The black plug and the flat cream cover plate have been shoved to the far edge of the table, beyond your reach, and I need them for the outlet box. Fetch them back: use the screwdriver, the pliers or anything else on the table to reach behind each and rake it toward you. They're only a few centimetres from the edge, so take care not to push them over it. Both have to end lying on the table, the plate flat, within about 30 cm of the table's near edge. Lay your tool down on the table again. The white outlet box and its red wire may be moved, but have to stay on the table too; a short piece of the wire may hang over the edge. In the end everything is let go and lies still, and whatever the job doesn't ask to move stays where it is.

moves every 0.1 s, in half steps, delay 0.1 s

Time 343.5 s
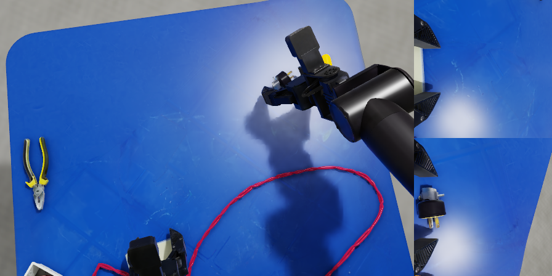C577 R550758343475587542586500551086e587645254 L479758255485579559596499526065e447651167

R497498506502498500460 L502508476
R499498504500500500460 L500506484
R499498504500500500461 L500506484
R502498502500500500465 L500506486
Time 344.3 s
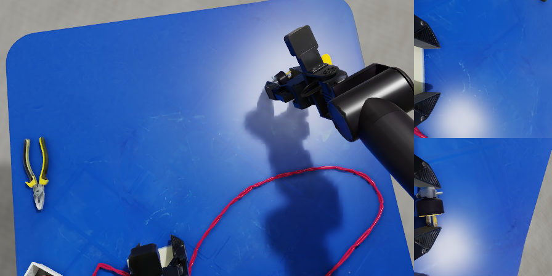C577 R549757343475587543586500551056e587644254 L480758252485580558597499526065e446651165

R503446492 L499454506
R504442488 L498450514
R503464494 L496468512
R500490498 L497486508
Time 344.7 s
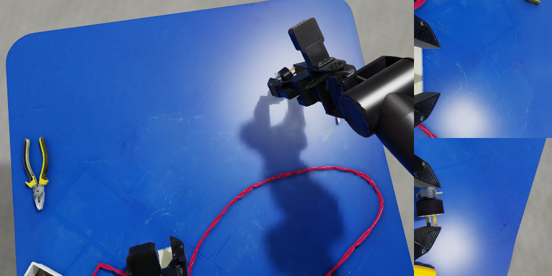C577 R549747342475587543586500551056e596644251 L480751252485581557597500526065e443649163

R501502496 L497496504
L497496506
L497498506
L497496506
L497496504
L497498504
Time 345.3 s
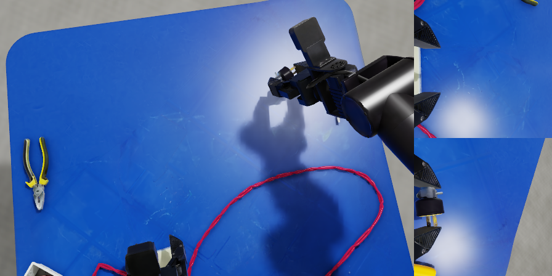C577 R549746341475587543586500551056e597644250 L479750253485580558597499526065e442648163

hold
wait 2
R500500474500502500490 L483492506500502500500
R500498447500506500490 L468482511
R499504427498508502490 L455478516502504502500
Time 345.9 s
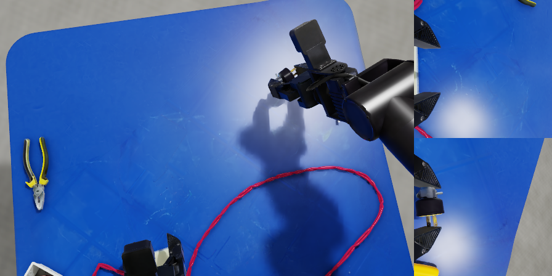C577 R550746339476586544587499549056e599645247 L477749254485580558597499525065e440648163

R499504423498510502490 L454478513
R499504421500510500490 L452478511502504500500
R497504451 L473486506
R497504449498504502490 L471486506
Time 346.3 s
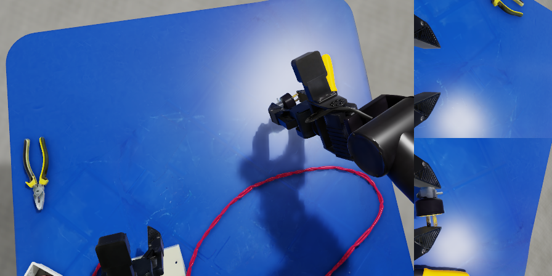C577 R550746325479587545590500544056e605647235 L468744257486579559597499523065e432644163

R500496443500508500490 L464480509500504500500
R499502423500508500490 L449474515
R498502445 L469484508
R498502447498506502490e503506450 L471484508502504500500
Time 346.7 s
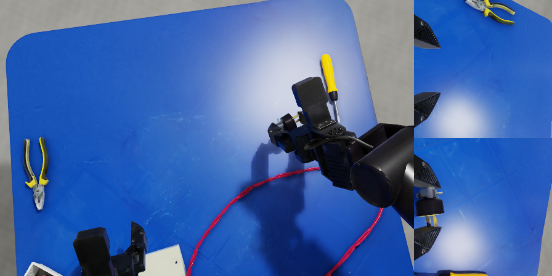C577 R549746313481587546592500539056e608649226 L461740259487579560598500522065e426641163

R499498441500510500490e503506440 L462482509
R494502418498510502490 L448476513502504502500
R496502445498506502490 L468484509
R498502447500506502490 L469486508e482484497
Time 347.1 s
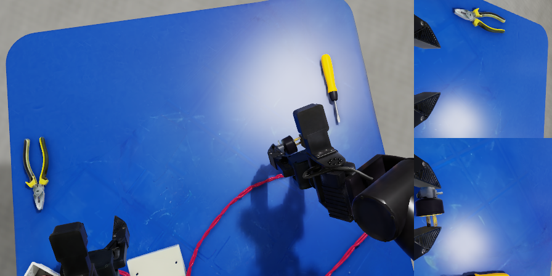C577 R549746301483587547594500534056e609649215 L453736262488578561598500520065e420637164

R499498441502510500490 L464482509500504500500e478480497
R498504419498510500490 L452474513
R496502447498506502490 L467484505
R498500447500506502490 L469486508500504500500
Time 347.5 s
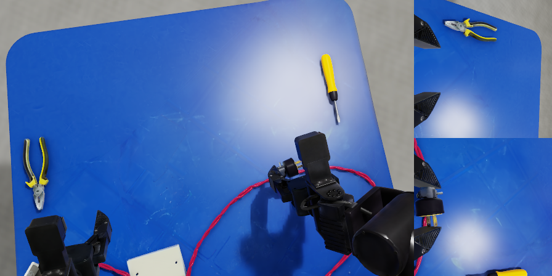C577 R549745290486587548596500528056e610648206 L445732264489578562598500518065e415633164

R499496441502508500490 L464482509
R496502419498508502490 L449476515502504502500
R494502445498506502490 L469484508
R494502445498506502490e491492452 L473488504
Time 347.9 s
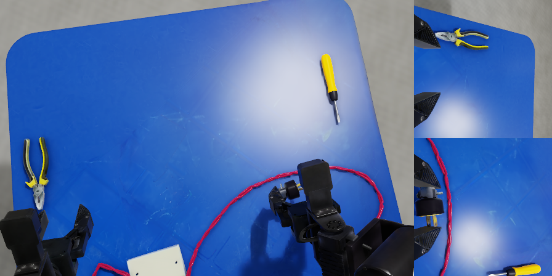C577 R550745278489587549597500523056e611646197 L438729267490577563599500516065e409628165

R495500439500510500490e490488444 L473486506500502500500
R496504419498510502490 L462480511502504500500
R495504449 L477488505
R495512451498504500490 L492498499
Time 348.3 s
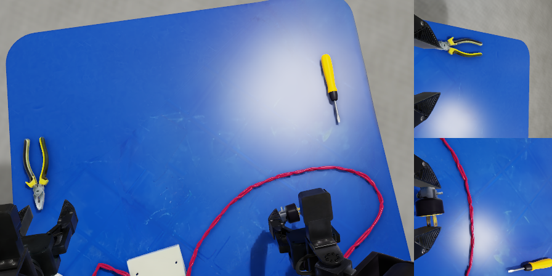C577 R549745267491587549598500517056e610643188 L432725269491577564599500515065e406625166

R496516447502506500490 L505502497
R493520440 L505502497
R497526451 L505502497
R497526465 L505502497
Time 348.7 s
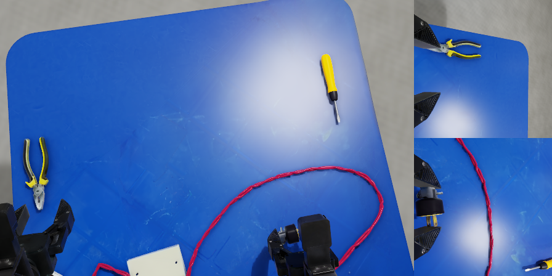C577 R549748257493586550599500515056e609641182 L431725269491577564599500514065e405624166

R495528465 L503502496
R493518477
R496516483
R496516489
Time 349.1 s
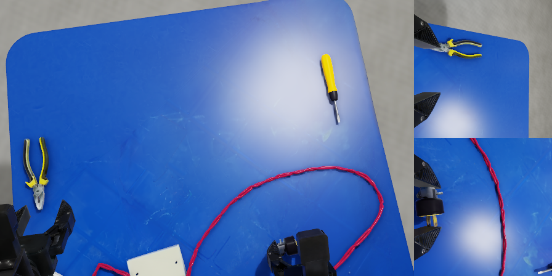C577 R549753252493587550599500515056e608641180 L431725268491577563599500514065e405624166

R496516487
R493512491
R495508495
R494510499
